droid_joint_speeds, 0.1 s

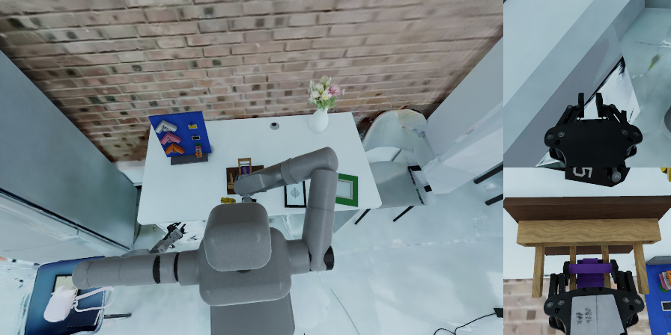R joints 107 14 -127 -108 -24 15 57, 447 -26 79, 56 0 -83, -1 100 -1, 60. L joints -13 74 91 -85 -16 -39 32, 281 324 -99, 79 -45 -42, -62 -64 -46, 18. Camera -121 -28 1220, 47 -2 -88, -7 -100 -1

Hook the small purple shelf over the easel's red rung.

[0.00, 0.00, 0.00, 0.00, 0.00, 0.00, 0.00, 0.00, 0.00, 0.00, 0.00, 0.00, 0.00, 0.00, 0.00, 0.72]
